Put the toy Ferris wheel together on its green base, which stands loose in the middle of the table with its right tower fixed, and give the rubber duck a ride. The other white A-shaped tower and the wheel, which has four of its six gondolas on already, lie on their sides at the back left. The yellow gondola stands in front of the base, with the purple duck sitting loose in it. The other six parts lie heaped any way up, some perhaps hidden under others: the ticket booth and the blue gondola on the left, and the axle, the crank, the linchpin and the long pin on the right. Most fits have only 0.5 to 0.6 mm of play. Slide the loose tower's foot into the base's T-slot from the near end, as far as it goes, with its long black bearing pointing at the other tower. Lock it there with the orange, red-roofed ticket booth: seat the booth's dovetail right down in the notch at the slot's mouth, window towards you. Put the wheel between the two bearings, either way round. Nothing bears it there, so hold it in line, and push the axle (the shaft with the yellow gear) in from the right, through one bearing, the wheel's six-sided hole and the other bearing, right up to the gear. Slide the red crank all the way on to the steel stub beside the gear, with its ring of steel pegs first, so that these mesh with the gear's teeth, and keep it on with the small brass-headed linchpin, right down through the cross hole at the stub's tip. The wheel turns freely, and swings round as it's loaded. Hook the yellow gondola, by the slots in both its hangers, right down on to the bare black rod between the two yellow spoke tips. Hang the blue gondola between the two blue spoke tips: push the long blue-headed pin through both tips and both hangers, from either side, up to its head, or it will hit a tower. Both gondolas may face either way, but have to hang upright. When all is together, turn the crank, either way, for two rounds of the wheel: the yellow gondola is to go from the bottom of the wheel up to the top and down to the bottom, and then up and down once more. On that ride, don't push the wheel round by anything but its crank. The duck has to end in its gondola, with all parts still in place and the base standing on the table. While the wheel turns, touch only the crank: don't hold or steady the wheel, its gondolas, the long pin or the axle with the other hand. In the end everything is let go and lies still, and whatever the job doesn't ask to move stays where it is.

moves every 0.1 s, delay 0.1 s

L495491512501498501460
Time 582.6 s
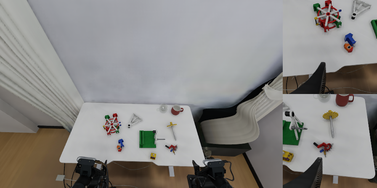C549 R592692290496566575600497508100 L442693290507569572600500491100

L491482525501496503460
L488476536503496504460
L488474541504496504460
L488475542505496504471
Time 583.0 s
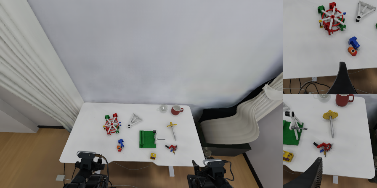C549 R592692290496566575600497508100 L439689297502570572600503494044

L492481530504497503488
L494482532504498503500
L494483536503499504500
L494482543504499505500
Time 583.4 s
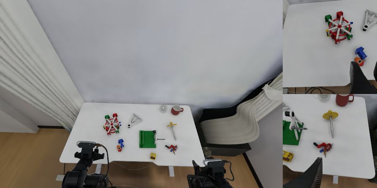C549 R592692290496566575600497508100 L437685307497568573600507498023

L495485533504499504500
L497487535504500504500
L498488539504500504500
L499488545504501504500
